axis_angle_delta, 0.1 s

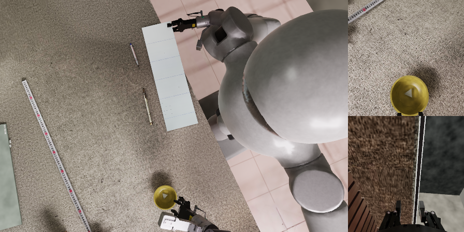R 13 -577 -6, 93 -34 -10, 10 -2 99, 32. L 379 203 118, 38 -37 -85, -69 -72 0, 31. Camera 282 -6 996, -7 -14 -99, -89 45 0

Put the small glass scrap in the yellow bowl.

right position: -0.2 -0.1 0.4; rotation: -0.06 -0.94 -0.34 0.9; gripper: 3.2
left position: 0.0 0.0 0.0; rotation: -0.76 0.32 -0.57 0.1; gripper: 3.1
